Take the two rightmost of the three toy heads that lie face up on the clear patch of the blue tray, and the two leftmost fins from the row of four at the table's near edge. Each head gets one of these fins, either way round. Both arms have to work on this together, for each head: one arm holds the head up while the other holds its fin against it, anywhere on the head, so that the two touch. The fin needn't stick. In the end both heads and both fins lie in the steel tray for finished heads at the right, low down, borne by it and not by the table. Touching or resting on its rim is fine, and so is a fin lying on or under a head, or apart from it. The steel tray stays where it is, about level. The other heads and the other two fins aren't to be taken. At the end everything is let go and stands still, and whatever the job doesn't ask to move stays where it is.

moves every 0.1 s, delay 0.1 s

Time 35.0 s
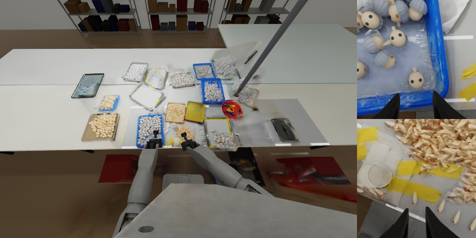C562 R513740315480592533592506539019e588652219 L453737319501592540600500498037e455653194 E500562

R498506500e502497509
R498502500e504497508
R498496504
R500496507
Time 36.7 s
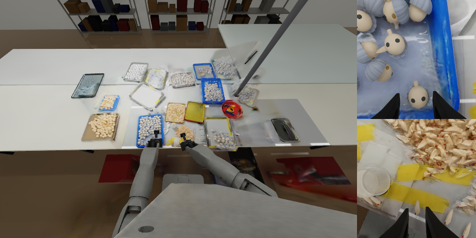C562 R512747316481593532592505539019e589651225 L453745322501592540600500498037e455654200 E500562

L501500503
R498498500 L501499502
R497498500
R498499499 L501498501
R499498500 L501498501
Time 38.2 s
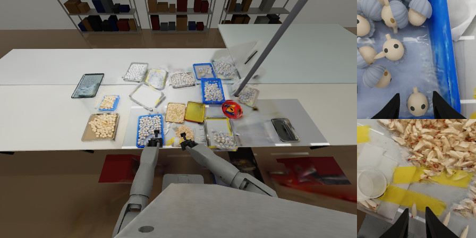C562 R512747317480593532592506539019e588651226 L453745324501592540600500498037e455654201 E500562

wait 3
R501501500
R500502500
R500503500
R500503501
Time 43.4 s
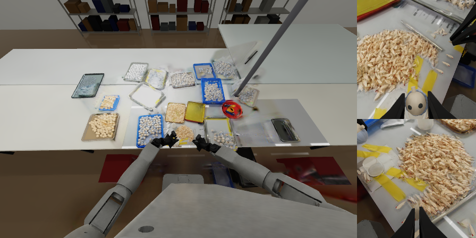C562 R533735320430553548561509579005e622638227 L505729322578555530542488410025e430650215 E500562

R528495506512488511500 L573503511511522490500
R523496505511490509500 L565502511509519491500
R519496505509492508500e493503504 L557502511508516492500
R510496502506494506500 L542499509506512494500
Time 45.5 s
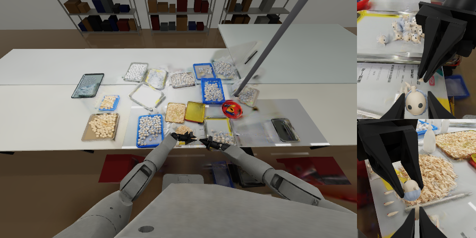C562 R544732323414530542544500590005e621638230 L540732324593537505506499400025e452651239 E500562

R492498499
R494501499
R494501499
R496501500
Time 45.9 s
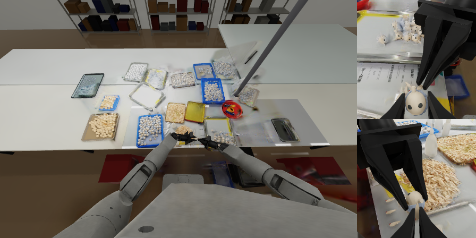C562 R541731323414530542544500590005e620638230 L539732324593538505506499400025e452651239 E500562

R497501499
hold
L502498500
L501498500
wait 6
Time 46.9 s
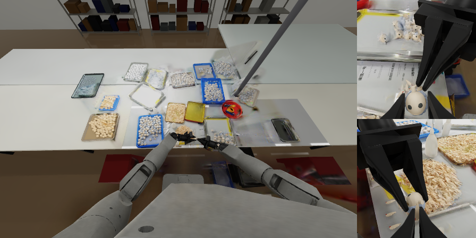C562 R541731323415530542545500590005e621638229 L539732324592538505506499400025e452651239 E500562

R509497502498503498500 L501498500
R518494505496505496500 L501497500
R534491515492509494500 L504497501500499501500
R550494524489513491500 L506500500500498502500
R560498537488516488500 L519503501499495507500
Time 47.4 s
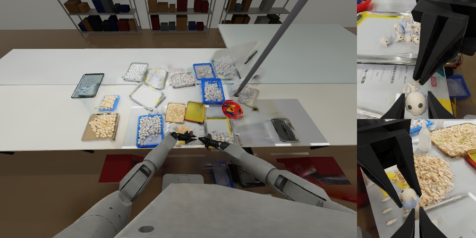C562 R549730327422542546554507584005e625635230 L540730326592538507507500400025e452651238 E500562

R559500544487517487500 L531507499497493511500
R556498550487517487500 L546505497496492512500
R552494553488517488500 L553504498496491512500
R553495553488517488500e494496521 L552503500497490512500
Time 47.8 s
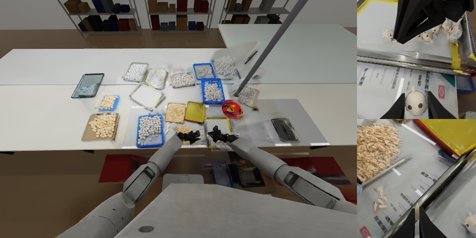C562 R572733343444566550573511567005e629631234 L553734327582555516521498402025e459652236 E500562

R555498551487518487500e489498525 L551504500496490513500
R549502546487518487500 L544506499496491512500
R542502543487516489500 L540507499497493510500
R527508534492511493500 L525510500498496506500
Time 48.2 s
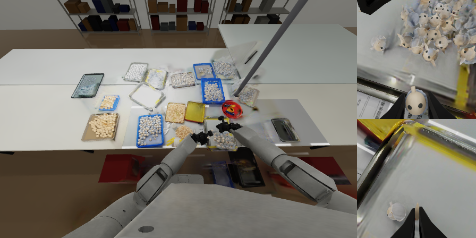C562 R594736359471585544589507545005e625630245 L570737326569569524534499406025e473651236 E500562

R517515526498506497500 L515509502499498503500
R507520513 L507511503
R501524500 L502515502e504494514
R499518498 L502514501e503494515
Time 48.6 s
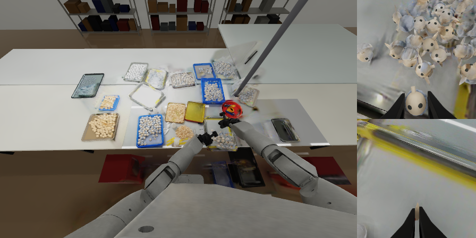C562 R598743365476587543591506540005e616631254 L575742326566571524536498407025e480649239 E500562

R500512502 L501512503
R501503505 L498507505
R501497506 L500502501
R502496504501501500517 L502498500500500500514
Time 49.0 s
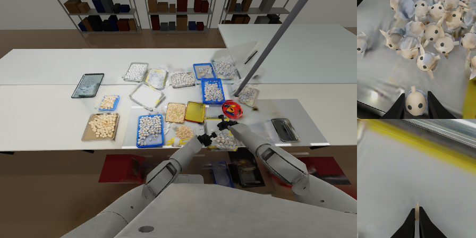C562 R598748364475587543591506540005e612633256 L575746326566571524535499406025e481648242 E500562

R502497503501501500517 L501499500500500500514
R502497503501500500510 L501500500500500500509
R501498501
R501497502
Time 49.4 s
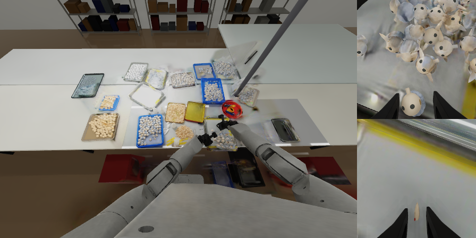C562 R598747365476587543591506540021e612633256 L576745326566571524535499406038e481648242 E500562

R501498501
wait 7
R500491500 L498490500
R501484500 L497480499
R500471499 L490464500
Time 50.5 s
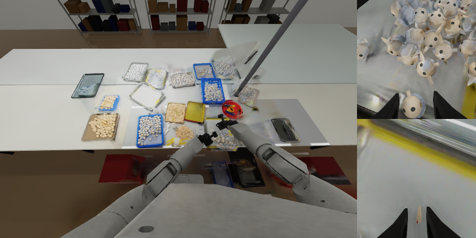C562 R596744366474586544591506541021e615632254 L577740328567570525535500406038e478649241 E500562

R504463496 L479460497
R490470482498503500500 L452474497498498503500
R476481471497505499500 L432488498497497506500e442506485
R460497460496504500500 L419500498497496507500e439503486
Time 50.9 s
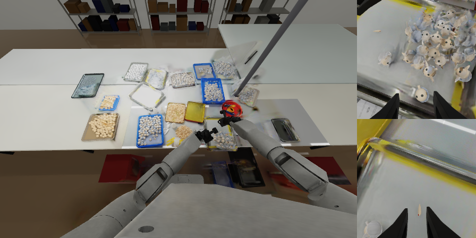C562 R596729366480586546594503535021e623630247 L565726329565572525537499407038e464652235 E500562

R448509454495503501500 L415503499497496507500
R450512456495505501500 L417503498496496507500
R451509459496505501500e482521469 L421501497496497507500
R452505462497505501500e480520470 L423499498496497506500
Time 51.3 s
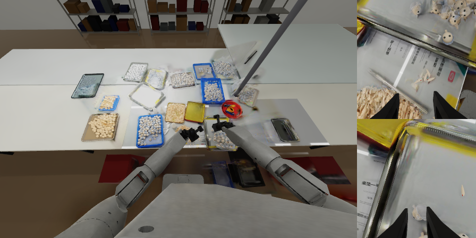C562 R577731351482588544596505528021e621636236 L534726331557578526542499409038e443651232 E500562

R450506460497505501500 L422499498497497506500
R449508458496504501500 L421501498497496507500
R450508458495505501500 L422502496496496507500
R450505462496505501500 L425503496496497506500
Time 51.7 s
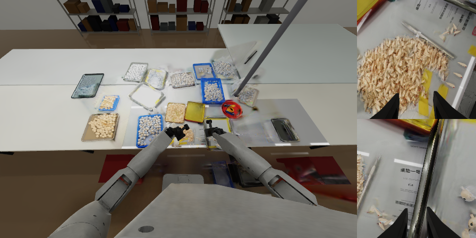C562 R559732338487590542598505520021e612643226 L504725333549583526547499412038e426648229 E500562

R450504463497505501500 L426503496496497506500
R450504462496505501500 L428504496497497505500
R450505461496505501500 L431505495497497505500
R451505462496505501500e472510479 L434508494497498505500
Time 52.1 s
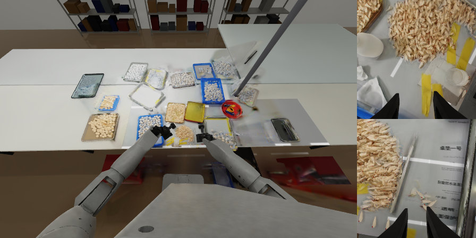C562 R541733326491591540599504512021e601649218 L476725334542587525551500414038e412643227 E500562

R452504463497506501500e471509480 L435510494497498505500
R459506471498505501500 L435511494497497505500
R466509477497504501500 L437510494496497504500
R477514487498502501500 L455515495497498503500
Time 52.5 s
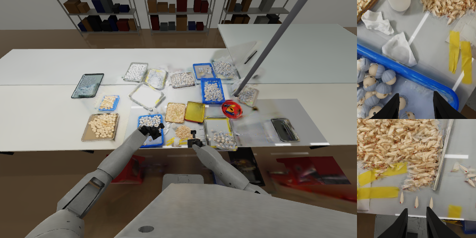C562 R525735316493592538600506505021e591652212 L453729334537590523554500416038e404638226 E500562

R486518495 L470519498498499503500
R494517500 L488519501
R499515505 L503517503
R500506506e492500503 L508508504
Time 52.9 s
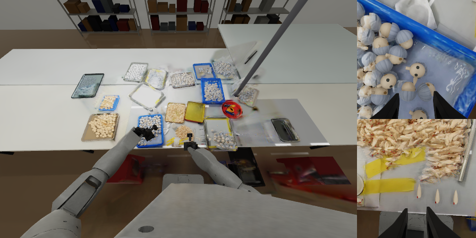C562 R522743314493593536600506504021e585653212 L443737334533592522556499417038e402637227 E500562

R499500504e493500500 L505502502
R496498499
R497500496
R498501495
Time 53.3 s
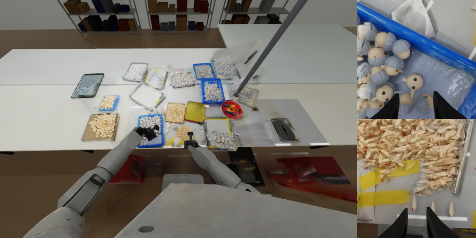C562 R522742317494592538600506503021e584653213 L446737335534591522555499417038e404638228 E500562

R498501495
R499501496
R499500498
hold
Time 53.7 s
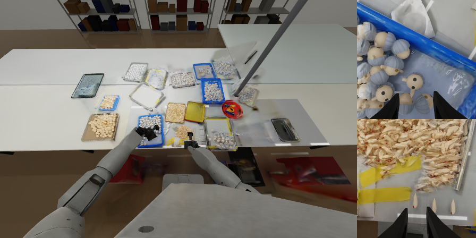C562 R522743316493593537600506503021e584653213 L446737334534591522555499417038e405638228 E500562

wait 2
R499502501 L501504503
R499505501 L502509506
R498506502 L502509506
R499506503 L508507506
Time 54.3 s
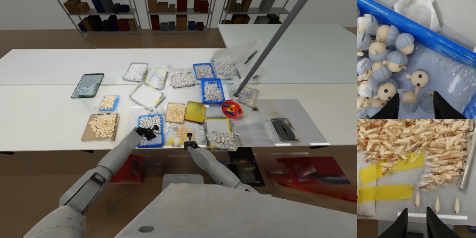C562 R521745314493593536600506504021e583654213 L444741335533592521556499417038e406639230 E500562

R500504506 L508507504
R500502507 L506507505
R500501507 L505507504
R500501506 L505507504
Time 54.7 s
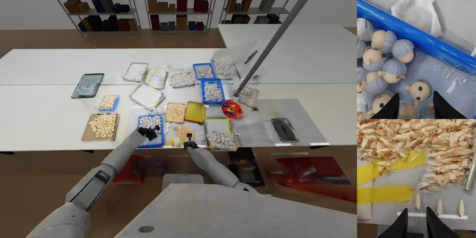C562 R521747315493593536600506504021e582654214 L446744337534592521555499417038e409640232 E500562

R500500505 L505503503
R500498505 L504500501
R501498504 L502498501
R501498504 L501499501
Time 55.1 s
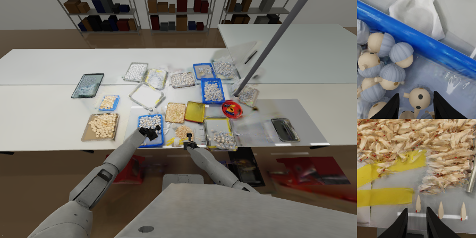C562 R521748316493593536600506504021e582654215 L447745337534592521555499417038e410641233 E500562

R501498504
R501498503 L501498501
R501498502 L501498501
hold
hold
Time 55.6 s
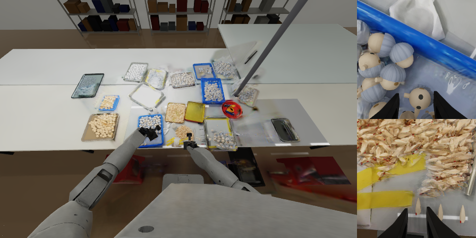C562 R521748316493593537600506504021e582654216 L447745337534592522555499417038e411641233 E500562

R500500501 L502499501
R499501502 L504498502
R499501503 L504498502
R498501503 L504498502
R498500502 L502499500
hold
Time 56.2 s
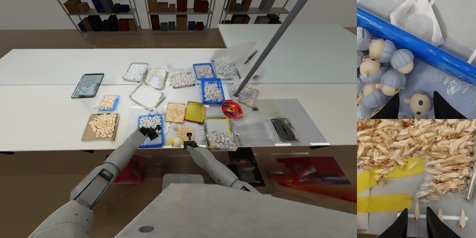C562 R521749318493593537600506504021e581654216 L448745338534591522555499417038e411641233 E500562

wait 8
R500500500
R500500500500500500495 L500499500500500500495
R500500500500500500495 L500499500500500500495
R500499500500500500495 L500499500500500500495
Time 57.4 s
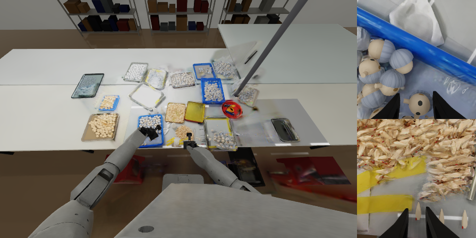C562 R520749317493593537600506504016e581654216 L448745338534592522555499417033e411641233 E500562

R501499501500500499495 L500499500500500500495
R501499501500500499495 L500499500500500500495
R500499500500500500495 L501499500500500500495
R501499500500500500495 L500499500500500500495
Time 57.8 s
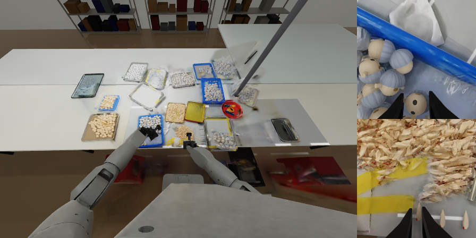C562 R520749318493593537600506504009e581654217 L448745338534592522555499417026e411641233 E500562

R501499500500500500495 L500499500500500500495
R500499500500500500495 L500499500500500500495
R500499500500500500495 L501499500500500500495
L500499500500500500495
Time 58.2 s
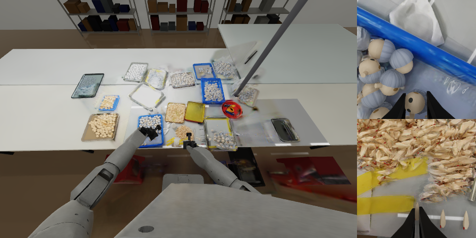C562 R520749318493593537600506504005e581654217 L448745338534592522555499417023e411641233 E500562

R500499500500500500509 L500499500500500500508
hold
hold
hold
